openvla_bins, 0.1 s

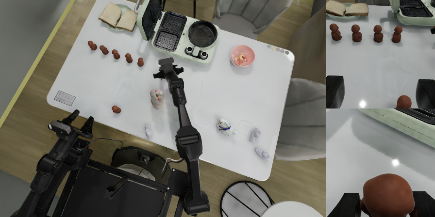R 16 -221 954, -19 -54 82, 97 -25 6, 37. L -340 33 753, 35 -80 49, 93 36 -9, 55. Camera 944, 0 -21 -98

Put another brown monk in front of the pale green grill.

128 129 131 129 128 129 0 128 128 128 128 128 128 171
